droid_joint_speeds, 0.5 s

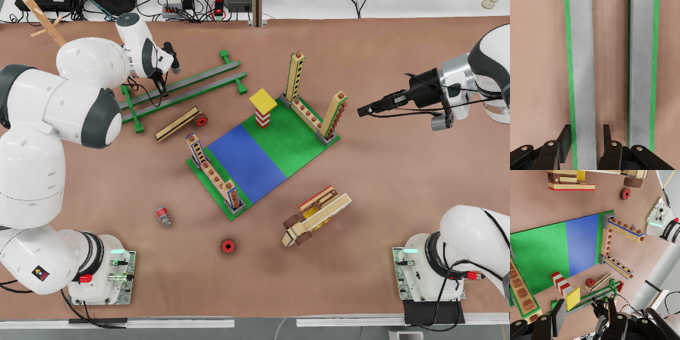R joints -21 -47 27 -153 71 98 129, 327 -262 360, 2 77 -64, -54 55 64, 51. L joints -39 43 28 -103 -28 139 72, 639 384 19, 0 0 -100, -92 -39 0, 38. Camera -87 15 1036, 35 1 -94, -1 -100 -1

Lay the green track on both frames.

[0.00, 0.00, 0.00, 0.00, 0.00, 0.00, 0.00, 0.41, 0.00, 0.00, 0.00, 0.00, 0.00, 0.00, 0.00, 0.56]
